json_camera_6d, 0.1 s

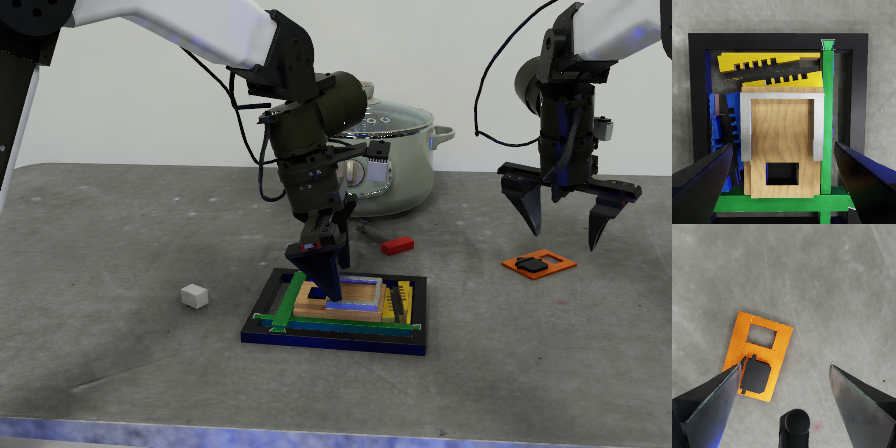R 285 14 823, 17 83 53, 74 24 -63, 68. L 2 56 726, 27 91 32, -13 37 -92, 77. Camera 368, 0 -93 -37
{"right": {"position": [0.285, 0.014, 0.823], "rotation": [0.649, -0.498, 0.575, 0.741, 0.243, -0.626], "gripper": 0.068}, "left": {"position": [0.002, 0.056, 0.726], "rotation": [0.954, -0.210, -0.215, -0.127, 0.366, -0.922], "gripper": 0.077}}

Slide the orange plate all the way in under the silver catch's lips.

{"right": {"position": [0.286, 0.016, 0.834], "rotation": [0.723, -0.471, 0.505, 0.661, 0.261, -0.703], "gripper": 0.068}, "left": {"position": [0.003, 0.048, 0.722], "rotation": [0.953, -0.209, -0.218, -0.129, 0.370, -0.920], "gripper": 0.076}}
